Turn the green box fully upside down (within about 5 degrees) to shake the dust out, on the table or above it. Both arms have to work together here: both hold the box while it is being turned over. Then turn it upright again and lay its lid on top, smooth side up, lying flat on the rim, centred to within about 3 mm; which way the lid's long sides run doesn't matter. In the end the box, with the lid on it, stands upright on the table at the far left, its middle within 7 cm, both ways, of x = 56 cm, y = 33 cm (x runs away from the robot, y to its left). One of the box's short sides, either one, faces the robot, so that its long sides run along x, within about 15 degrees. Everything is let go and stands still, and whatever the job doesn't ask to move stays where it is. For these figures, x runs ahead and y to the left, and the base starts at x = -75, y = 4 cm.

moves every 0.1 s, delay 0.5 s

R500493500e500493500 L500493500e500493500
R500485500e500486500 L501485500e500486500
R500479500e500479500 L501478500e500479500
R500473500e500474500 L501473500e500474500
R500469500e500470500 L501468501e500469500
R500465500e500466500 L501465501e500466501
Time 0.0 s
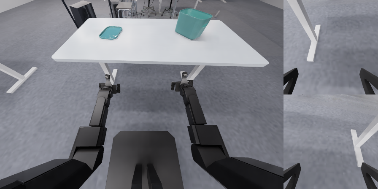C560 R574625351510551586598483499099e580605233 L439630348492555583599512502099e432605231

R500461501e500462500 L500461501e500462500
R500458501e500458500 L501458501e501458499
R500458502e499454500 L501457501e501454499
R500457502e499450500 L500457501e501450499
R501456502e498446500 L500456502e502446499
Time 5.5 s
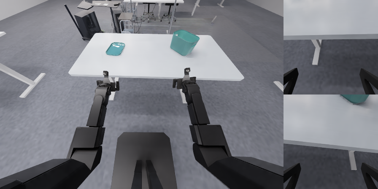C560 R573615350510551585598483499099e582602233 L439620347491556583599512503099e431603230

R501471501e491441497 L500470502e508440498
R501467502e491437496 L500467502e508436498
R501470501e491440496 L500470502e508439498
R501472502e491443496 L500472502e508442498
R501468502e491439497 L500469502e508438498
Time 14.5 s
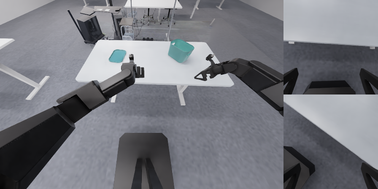C559 R604605359463584540581508558099e631544267 L486605359508583555600491499099e423571292

B505500499
B510499499
B515499499
B518498499
B520498499
B520497499
B521497499
B521497500
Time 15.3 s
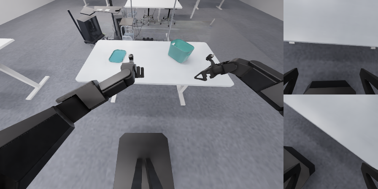C559 R604605359463584540581508558099e631544268 L485605360508584554600491499099e422571294

B521497500
B521497499
B520497499
B520497499
B520498499
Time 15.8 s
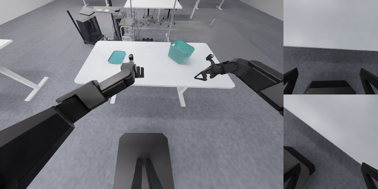C559 R604609358463584540581508558099e631548266 L485610358508584554600491500099e422575291

B520498499
B520498499
B521497499
B521497499
B521497500
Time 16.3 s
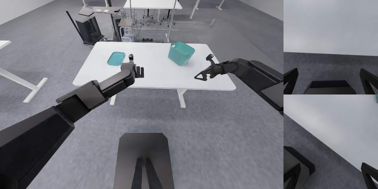C560 R603613356463584540581508558099e630552264 L484614357508584554600491500099e421579290

B521497499
B520497499
B520497499
B520497499
B520497499
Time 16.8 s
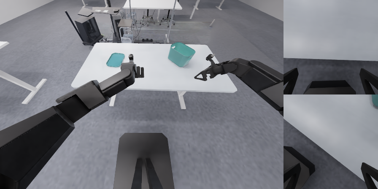C560 R607606354463584540581508558099e634545262 L488607355508584554600491499099e425572288

B520497500
B520497500
B520497499
B521498499
B521498499
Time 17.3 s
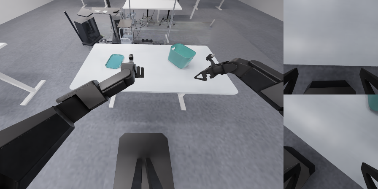C560 R604609358462584540580508559099e632548266 L485609357507584555600491501099e423574289

B521498499
B521497499
B520497499
B520497500
B520497499
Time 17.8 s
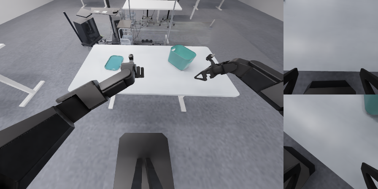C560 R604612358463584540581508558099e631551266 L485612358508584554600491500099e422577291

B520497499
B520497499
B521497499
B521497499
B521497500
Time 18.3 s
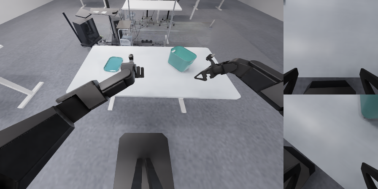C560 R608608353463584540581508558099e635547261 L490608354508584554600491499099e427573287

B521497499
B520498499
B520498500
B520498499
B520497499
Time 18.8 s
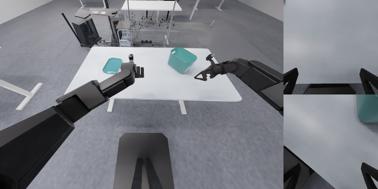C560 R605610357463584540581508558099e633549265 L487611357507584554600491500099e424576290

B520497499
B520497499
B521497499
B521497499
B521497499
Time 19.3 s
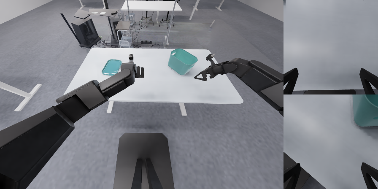C560 R607611355463584540581508557099e634550263 L488611356508584554600491499099e425576289

B521497499
B520497499
B520497499
B520497500
B520497500
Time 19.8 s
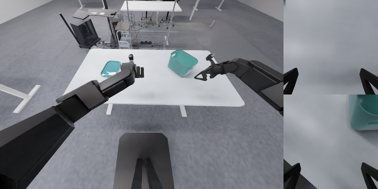C560 R604609356463584540581508558099e632548264 L486610356508584554600491499099e423575289

B520498499
B521498499
B521498499
B521497499
B521497499
